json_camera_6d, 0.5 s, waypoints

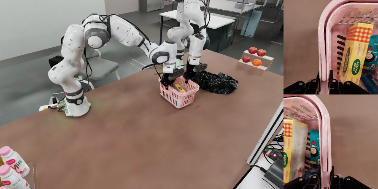R 193 -49 1311, 7 77 64, -84 38 -37, 17. L 354 -101 1392, -8 82 57, -84 25 -48, 16. Camera 886, 0 -80 -60
{"right": {"position": [0.193, -0.049, 1.311], "rotation": [0.531, 0.515, -0.672, -0.845, 0.383, -0.374], "gripper": 0.017}, "left": {"position": [0.354, -0.101, 1.392], "rotation": [0.533, 0.514, -0.672, -0.842, 0.249, -0.478], "gripper": 0.016}}

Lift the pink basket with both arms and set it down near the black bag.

{"right": {"position": [0.193, -0.049, 1.311], "rotation": [0.519, 0.515, -0.682, -0.853, 0.371, -0.368], "gripper": 0.050}, "left": {"position": [0.355, -0.102, 1.391], "rotation": [0.517, 0.516, -0.682, -0.853, 0.251, -0.457], "gripper": 0.050}}
